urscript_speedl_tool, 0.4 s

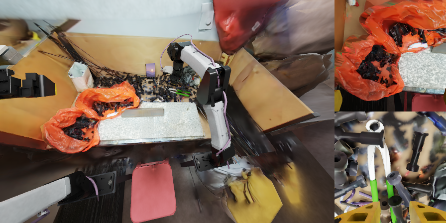R 94 446 537, 6 96 26, 35 -27 90, 27. L -391 242 196, -9 89 45, 98 0 19, 94. Camera 550, 7 85 53, 100 -8 0

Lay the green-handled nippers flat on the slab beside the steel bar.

speedl(in_tool([0.003, 0.001, 0.001, 0.01, 0.02, 0.01]), a=5) # right
rq_move(183) # right
speedl(in_tool([0.000, 0.000, 0.000, 0.00, 0.00, 0.00]), a=5) # left
rq_move(0) # left
